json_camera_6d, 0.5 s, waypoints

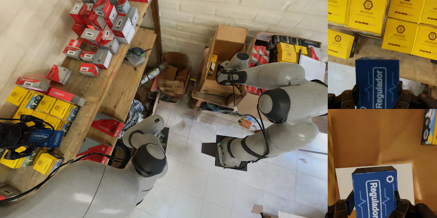R 487 -213 1065, 8 27 96, 27 -93 24, 65. L -459 109 485, 0 25 97, 11 -96 25, 60. Camera 1054, -7 -27 -96
{"right": {"position": [0.487, -0.213, 1.065], "rotation": [-0.961, -0.237, 0.143, 0.266, -0.933, 0.241], "gripper": 0.065}, "left": {"position": [-0.459, 0.109, 0.485], "rotation": [-0.993, -0.111, 0.029, 0.115, -0.961, 0.250], "gripper": 0.060}}

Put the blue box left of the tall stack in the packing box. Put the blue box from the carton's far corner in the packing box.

{"right": {"position": [0.485, -0.218, 1.051], "rotation": [-0.960, -0.240, 0.142, 0.268, -0.935, 0.233], "gripper": 0.089}, "left": {"position": [-0.448, 0.054, 0.501], "rotation": [-0.992, -0.122, 0.033, 0.126, -0.960, 0.251], "gripper": 0.060}}
